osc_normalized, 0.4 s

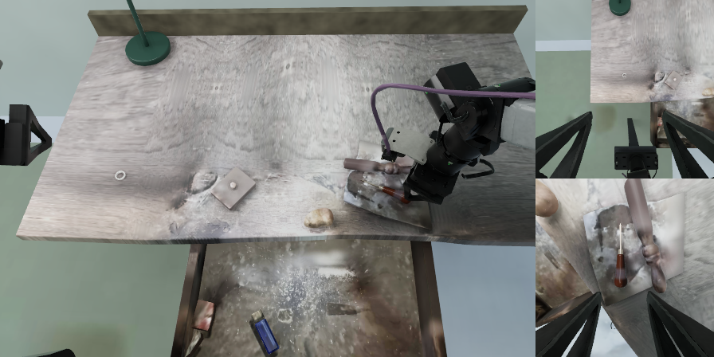R 366 -198 69, 9 16 -98, 89 -46 1, 56. L 280 394 305, 49 0 -87, 0 -100 0, 90. Camera 19 29 672, 50 7 -86, 5 -100 -5

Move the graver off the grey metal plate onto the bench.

[0.006, 0.008, -0.077, -0.007, 0.002, 0.012, -0.25, 0.000, 0.000, 0.000, 0.000, 0.000, 0.000, -1.00]
